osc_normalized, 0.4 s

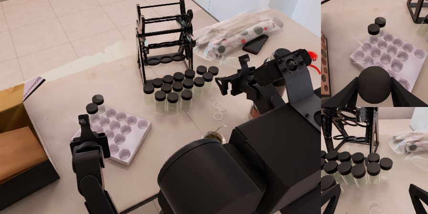R 439 -238 181, 93 -1 -38, -2 -100 -2, 99. L 412 305 181, 80 -21 -56, -26 -96 -1, 44. Camera -118 344 897, 58 -30 -76, -47 -88 0

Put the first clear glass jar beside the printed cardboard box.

[0.000, 0.000, 0.000, 0.000, 0.000, 0.000, -0.98, -0.060, 0.003, -0.261, -0.009, 0.008, 0.000, 1.00]
